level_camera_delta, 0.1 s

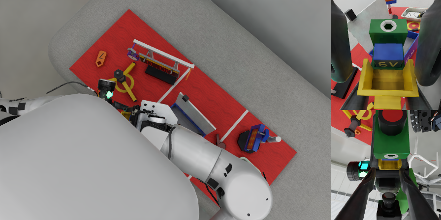R -90 586 71, -50 82 28, -20 21 -96, 34. L -72 638 77, 93 35 -12, -20 22 -96, 28. Camera 795, 0 99 15, 100 0 0

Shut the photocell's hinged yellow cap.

R495510502500500501502 L500500500500500500472
